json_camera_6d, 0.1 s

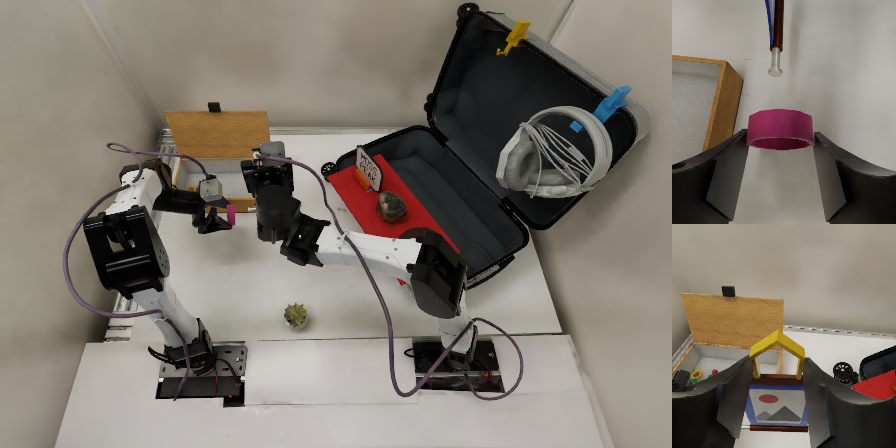R -146 -135 794, -15 -89 43, 99 -10 13, 43. L -284 -23 963, 84 11 54, 18 87 -45, 56. Camera 950, 2 -52 -86
{"right": {"position": [-0.146, -0.135, 0.794], "rotation": [0.070, -0.443, -0.894, 0.987, -0.100, 0.127], "gripper": 0.043}, "left": {"position": [-0.284, -0.023, 0.963], "rotation": [0.519, -0.474, -0.711, 0.179, 0.874, -0.453], "gripper": 0.056}}

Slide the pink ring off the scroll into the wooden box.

{"right": {"position": [-0.115, -0.166, 0.759], "rotation": [0.041, -0.432, -0.901, 0.999, -0.002, 0.047], "gripper": 0.000}, "left": {"position": [-0.282, -0.069, 0.973], "rotation": [0.654, -0.376, -0.656, 0.135, 0.912, -0.388], "gripper": 0.015}}
